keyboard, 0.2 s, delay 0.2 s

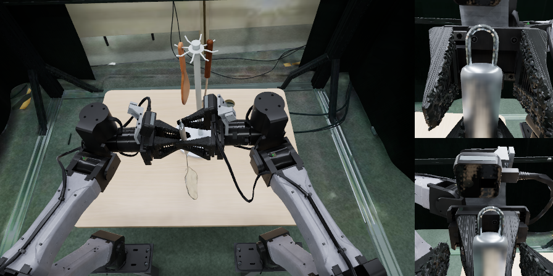R -58 467 302, -100 1 -1, -1 2 100, 56. L -56 497 305, 100 0 1, 1 -2 -100, 21. Camera 861, 0 85 53, 100 1 0

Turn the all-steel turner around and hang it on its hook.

R> s1 x56 L> x21
